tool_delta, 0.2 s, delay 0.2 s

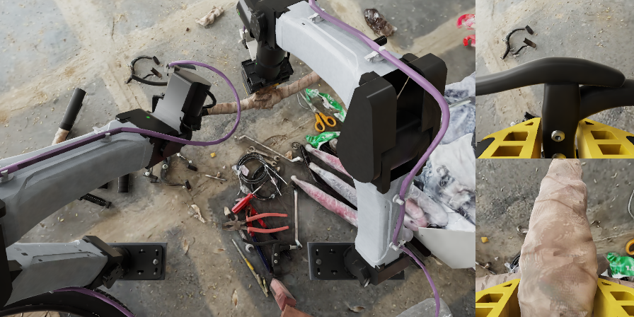R 65 547 341, -1 99 10, 94 -3 34, 45. L -142 524 282, -18 69 70, 97 26 0, 21. Camera 799, 0 97 26, 100 0 0

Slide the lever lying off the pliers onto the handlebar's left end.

R499490500503500502455 L516537503499502497479
